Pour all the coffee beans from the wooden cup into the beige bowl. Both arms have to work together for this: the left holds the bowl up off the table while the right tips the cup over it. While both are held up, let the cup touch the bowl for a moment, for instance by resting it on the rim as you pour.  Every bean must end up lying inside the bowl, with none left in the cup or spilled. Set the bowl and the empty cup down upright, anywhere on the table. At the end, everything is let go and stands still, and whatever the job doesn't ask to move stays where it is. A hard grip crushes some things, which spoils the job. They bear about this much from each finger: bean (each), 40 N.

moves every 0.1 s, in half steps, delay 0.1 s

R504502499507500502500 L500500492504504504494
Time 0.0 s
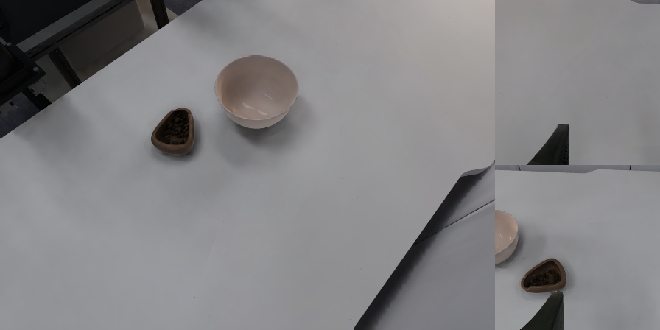C563 R415563337569552450440502420100 L515562449562552441433497426099

R510504499514500504500 L501500483508510509494
R521510497525502507500 L502500466515518516492
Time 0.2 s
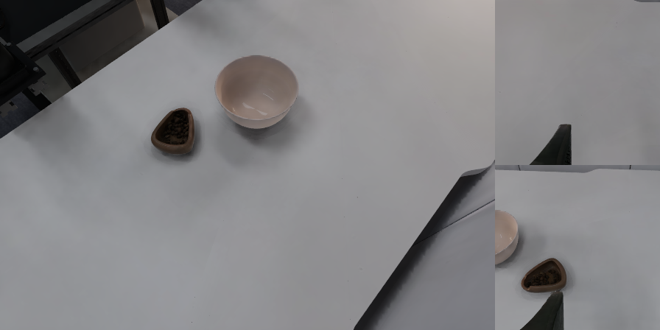C563 R415564337569552450440502420100 L515562449562553441433497426097

R529512496533504510500 L500498452519526521494
R536514498540504512500 L501500438520530522491
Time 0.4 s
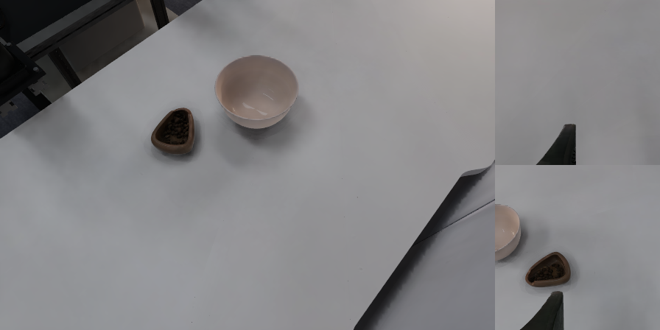C563 R416565337567558454439507421100 L515563446555560442430497429090

R538514498543506512500 L500500431521532524494
R540518497545508511500 L502500424518532524492
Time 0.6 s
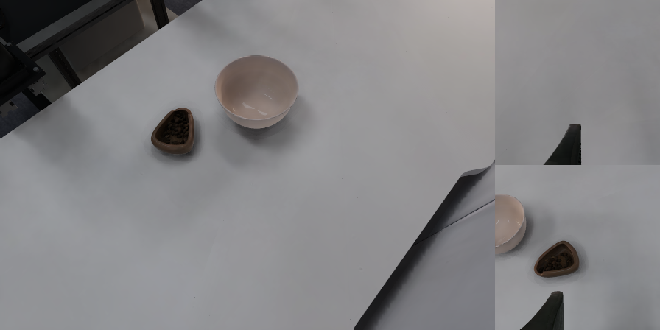C563 R419566337564566460438514423100 L515564442546568443424496435085

R543520497545510514500 L505500421517532522494
R544520495545512514500 L505504418514532522491
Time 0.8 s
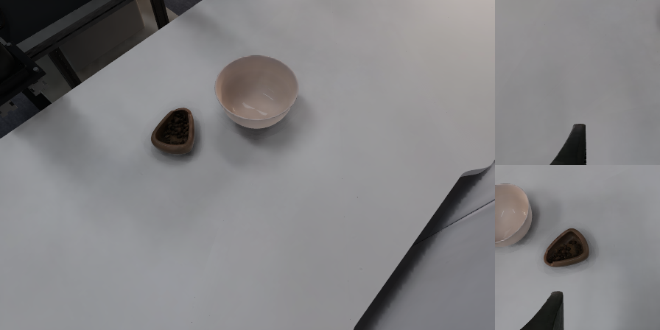C563 R422568337560573468435521427100 L516565436535576445419495441080

R544520493542514514500 L506506417513532523493
R544522493542514514500 L506508414511532522491
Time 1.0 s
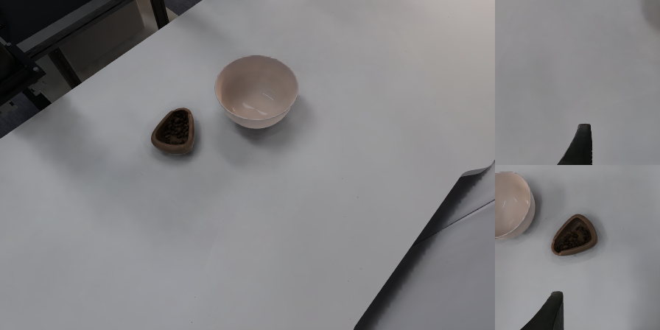C563 R426570336555580476432527432100 L516566430525581447415492448074

R546524494542516514500 L506510414510530520494
R547526493540518515500 L507514411509530519491
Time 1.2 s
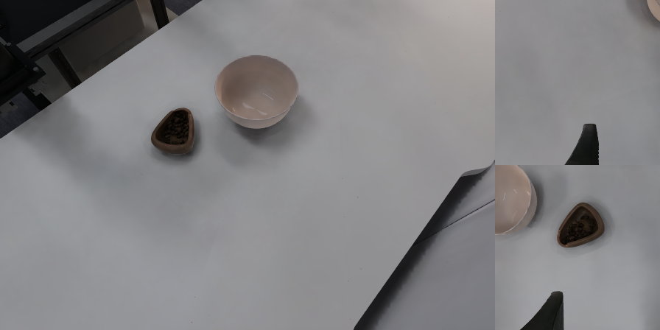C563 R428572336552584482429530436100 L517567425516584449412489454069

R547528493542520517500 L507518408509530519494
R547530493539520516500 L507520408506528519492
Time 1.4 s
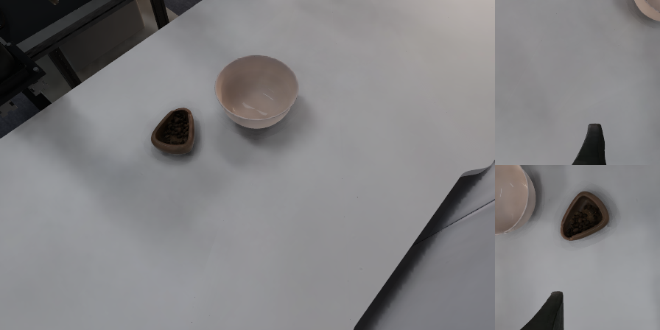C563 R432575335545589492423534446100 L518569417505588452409484462063

R547530493537520518500 L507522408505528517494
R534520496526514511500 L502514434499520511500
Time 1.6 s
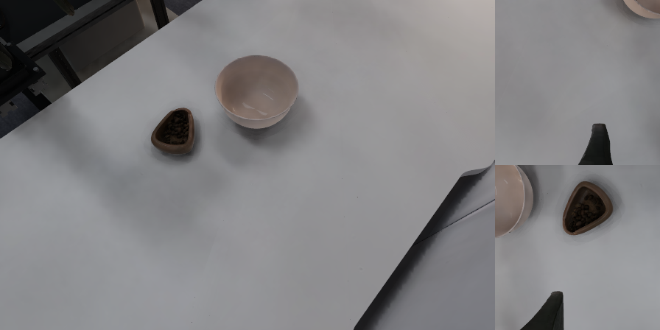C563 R436578335540592500419535454100 L519572410495590456407480468058

R534522496523514511500 L502514434498520510493
R537530496526516514500 L503518428499520511494
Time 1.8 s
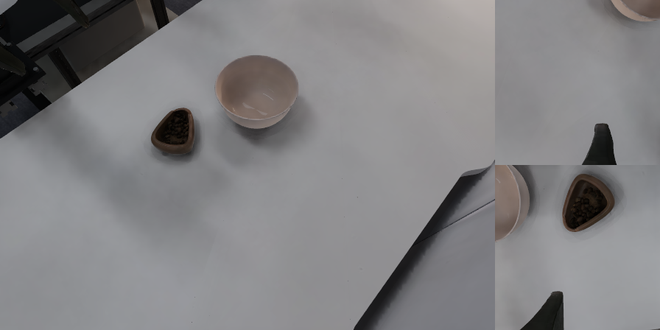C563 R439580334536593506415535461100 L519574405490590458406477474055

R533524498522514513500 L501514438500516508500
R534526496525516513500 L501518435498518510500
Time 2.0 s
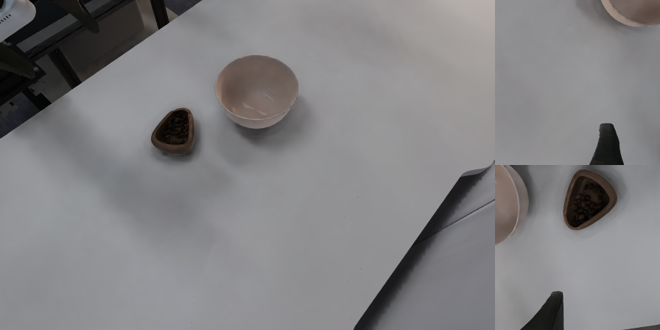C563 R441583334532594511412534467100 L520576400485590459406474478051

R539530495526518514500 L500524428497520511500
R533526498522516513500 L499520436497518508500
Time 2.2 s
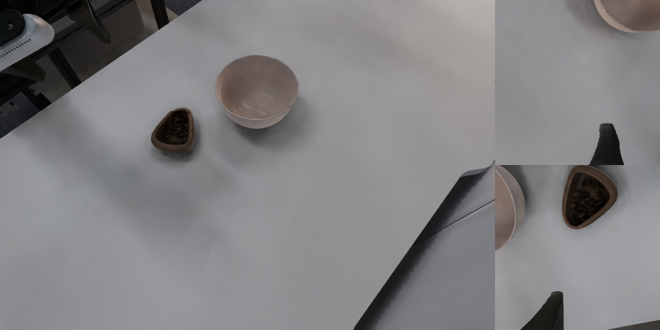C563 R444585333529594516409532473100 L521578395481590460406472482051

R533532498523518514500 L498522435495518510500
R538536498525520516500 L500524428495520510500
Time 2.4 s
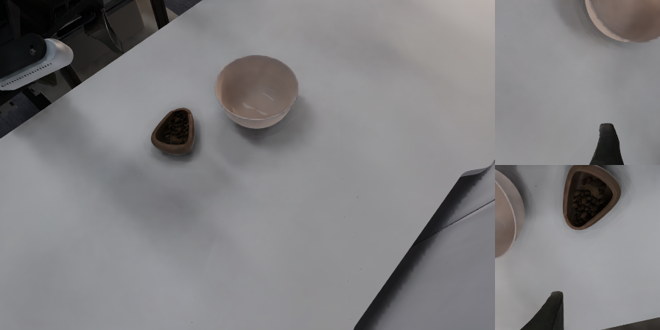C563 R447588333526594520407530479100 L521581390477589461406470487051

R534532499520516514500 L498522438494518508500
R534534499522518515500 L495524435494520508500
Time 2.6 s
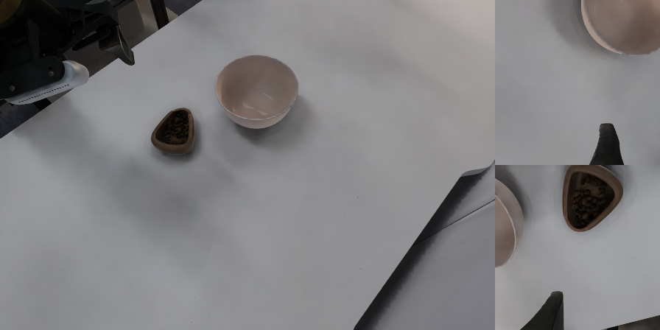C563 R449591332523594525405527486100 L522583384473588461406468491051

R538538498523520517500 L497528428491520508500
R536534498520518514500 L498524435491518508500
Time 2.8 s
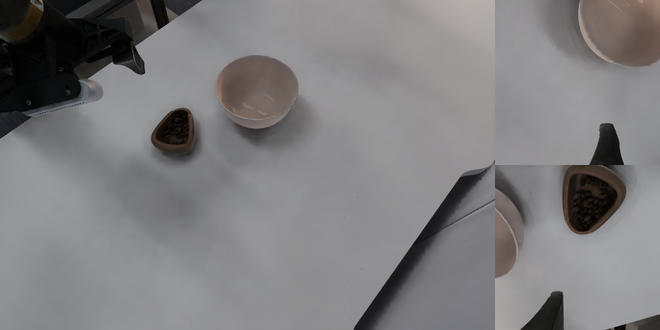C563 R451593332521594528404525491100 L523585381471588461406467495051

R537538499520520514500 L495528435491518508500
R540544499522522515500 L496530429490520509500
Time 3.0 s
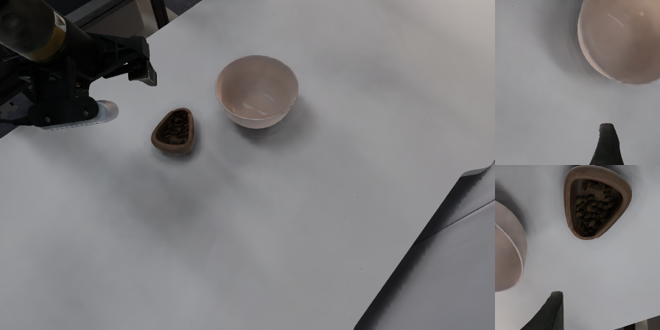C563 R455597331518593533402520499100 L524589374467586461406465501051

R537540499519520515500 L492526434491520508500
R534540499519520515500 L491526441490518506500
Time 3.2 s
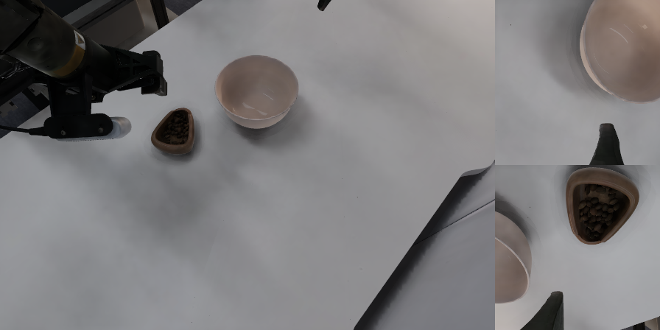C563 R457599331517592536401517504100 L525591369465585461407464505051

R531536499515518514500 L489524448490516506500
R527534500515516514500 L489520451490514506500
